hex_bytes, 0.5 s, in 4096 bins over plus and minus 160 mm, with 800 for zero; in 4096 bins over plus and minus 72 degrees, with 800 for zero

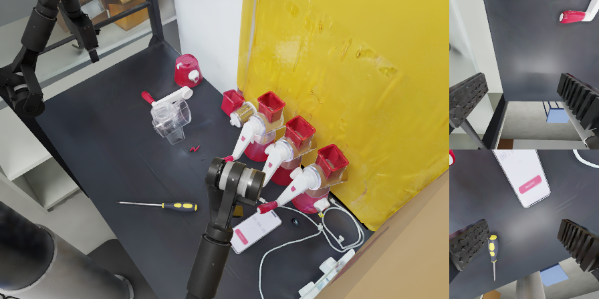R -5 834 295, 3 100 0, 9 0 -100, 80. L -446 742 847, -6 100 -2, 64 2 -77, 80. Camera 947, 0 85 53, 100 -1 0

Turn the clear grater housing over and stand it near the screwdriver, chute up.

8338247F78087F07FD00E800800800800800800000
